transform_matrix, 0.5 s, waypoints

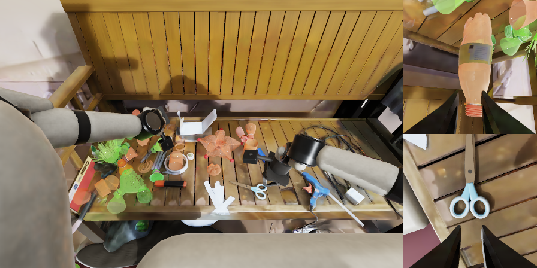R 412 -154 71, 4 15 -99, 94 -33 -1, 22. L 601 264 157, 57 47 -68, -65 76 -2, 24. Base. Camera 65 61 657, 70 0 -72, 0 -100 0
right matrix: 0.332 0.942 0.039 0.412 0.931 -0.334 0.148 -0.154 0.153 -0.013 -0.988 0.071; gripper: 0.022
left matrix: -0.505 -0.651 0.568 0.601 -0.455 0.759 0.465 0.264 -0.733 -0.024 -0.679 0.157; gripper: 0.024
base: 0.000 0.000 0.000

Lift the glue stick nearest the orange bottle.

right matrix: 0.332 0.942 0.038 0.412 0.931 -0.334 0.147 -0.155 0.152 -0.013 -0.988 0.071; gripper: 0.021
left matrix: -0.157 -0.883 0.442 0.585 -0.867 0.338 0.367 0.276 -0.474 -0.325 -0.818 0.135
